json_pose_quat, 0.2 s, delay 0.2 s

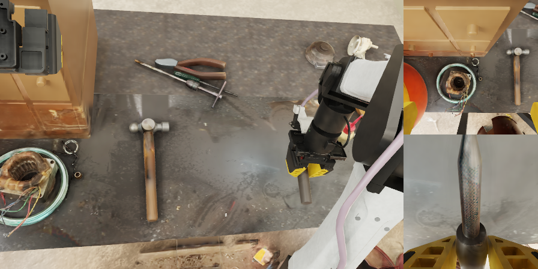R 260 -336 55, -27 2 -96, -10 -99 1, 23. L 278 159 380, 47 1 -88, 2 -100 0, 94. Camera 1 -4 702, 47 -16 -87, -8 -99 14
{"right": {"position": [0.260, -0.336, 0.055], "rotation": [0.002, -0.989, 0.051, 0.138], "gripper": 0.023}, "left": {"position": [0.278, 0.159, 0.380], "rotation": [0.004, -0.970, -0.008, -0.243], "gripper": 0.094}}

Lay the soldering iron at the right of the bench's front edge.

{"right": {"position": [0.251, -0.344, 0.018], "rotation": [-0.007, -0.989, -0.009, 0.150], "gripper": 0.000}}
